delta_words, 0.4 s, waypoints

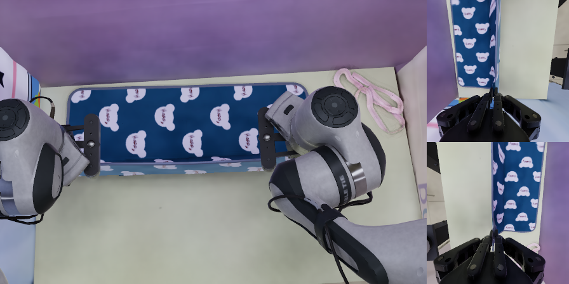R 178 1003 250, -1 100 5, -5 -5 100, 8. L -308 1003 231, 0 100 4, 5 4 -100, 9. Camera 1223, 0 96 27, 100 0 0

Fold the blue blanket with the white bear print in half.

R left 4 down 10 away 117 tipaway 10 close 8 L left 4 down 11 away 116 tipaway 10 tipleft 1 close 9
